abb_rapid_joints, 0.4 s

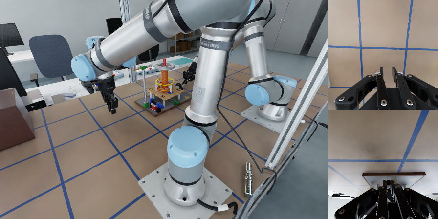R joints 73 -62 104 -116 -48 65, 599 -226 65, -2 71 -70, -100 -3 0, 13. L joints -65 -86 -121 -62 90 293, 437 433 158, 0 0 -100, 100 4 0, 27. Camera -235 641 579, 66 -52 -54, -63 -78 -1
T_ROB_R: MoveAbsJ [73.3,-62.1,104.0,-115.9,-47.6,65.1], vmax, fine, tool0;
T_ROB_R: g_MoveTo 13.1;
T_ROB_L: MoveAbsJ [-64.5,-85.6,-121.1,-62.4,89.9,292.8], vmax, fine, tool0;
T_ROB_L: g_MoveTo 27.0;

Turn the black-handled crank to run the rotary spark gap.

T_ROB_R: MoveAbsJ [73.1,-61.4,106.2,-118.5,-47.7,64.9], vmax, fine, tool0;
T_ROB_R: g_MoveTo 0.3;
T_ROB_L: g_MoveTo 27.3;
